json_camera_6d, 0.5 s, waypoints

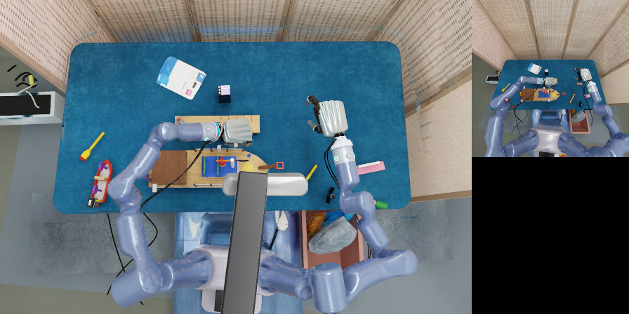R 229 -132 1130, -63 -10 77, -18 -95 -27, 46, tips -35 78 133, -33 144 133, -28 83 92, -42 84 79, -72 98 93. L 0 -44 1287, -7 49 87, 99 -10 14, 12, tips 15 86 121, 13 122 122, 15 85 84, 29 85 71, 58 99 87. Camera 1422, 0 -17 -99
{"right": {"position": [0.229, -0.132, 1.130], "rotation": [-0.752, 0.309, -0.582, -0.178, -0.946, -0.272], "gripper": 0.046, "thumb": [-0.035, 0.078, 0.133], "index": [-0.033, 0.144, 0.133], "middle": [-0.028, 0.083, 0.092], "ring": [-0.042, 0.084, 0.079], "little": [-0.072, 0.098, 0.093]}, "left": {"position": [0.000, -0.044, 1.287], "rotation": [-0.158, -0.865, 0.477, 0.985, -0.104, 0.137], "gripper": 0.012, "thumb": [0.015, 0.086, 0.121], "index": [0.013, 0.122, 0.122], "middle": [0.015, 0.085, 0.084], "ring": [0.029, 0.085, 0.071], "little": [0.058, 0.099, 0.087]}}

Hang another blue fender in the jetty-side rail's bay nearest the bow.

{"right": {"position": [0.228, -0.132, 1.130], "rotation": [-0.752, 0.310, -0.582, -0.179, -0.946, -0.272], "gripper": 0.050, "thumb": [-0.035, 0.078, 0.133], "index": [-0.033, 0.143, 0.133], "middle": [-0.028, 0.083, 0.092], "ring": [-0.042, 0.084, 0.079], "little": [-0.072, 0.097, 0.093]}, "left": {"position": [0.000, -0.037, 1.302], "rotation": [-0.162, -0.864, 0.477, 0.984, -0.108, 0.140], "gripper": 0.000, "thumb": [0.015, 0.086, 0.121], "index": [0.013, 0.122, 0.122], "middle": [0.015, 0.085, 0.084], "ring": [0.029, 0.085, 0.071], "little": [0.058, 0.099, 0.087]}}
